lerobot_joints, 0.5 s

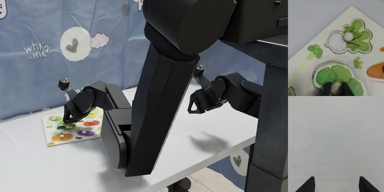R joints 16 11 40 -128 17 -38 68, 261 -112 82, 71 -1 -71, -1 -100 0, 46. L joints 22 -2 -17 78 0 43 -56, 538 215 32, 63 32 -70, 45 -89 0, 12. Camera -411 609 510, 74 -56 -37, -60 -80 0
{"right_j1.pos": 16.4, "right_j2.pos": 10.8, "right_j3.pos": 39.6, "right_j4.pos": -127.9, "right_j5.pos": 17.5, "right_j6.pos": -37.6, "right_j7.pos": 68.5, "right_grip.pos": 46, "left_j1.pos": 21.7, "left_j2.pos": -1.6, "left_j3.pos": -17.2, "left_j4.pos": 78.2, "left_j5.pos": -0.4, "left_j6.pos": 43.3, "left_j7.pos": -56.3, "left_grip.pos": 12}

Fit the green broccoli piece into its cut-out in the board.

{"right_j1.pos": 16.4, "right_j2.pos": 10.8, "right_j3.pos": 39.6, "right_j4.pos": -127.9, "right_j5.pos": 17.5, "right_j6.pos": -37.6, "right_j7.pos": 68.5, "right_grip.pos": 48, "left_j1.pos": 21.5, "left_j2.pos": -1.8, "left_j3.pos": -16.8, "left_j4.pos": 76.5, "left_j5.pos": 1.2, "left_j6.pos": 43.2, "left_j7.pos": -54.3, "left_grip.pos": 5}
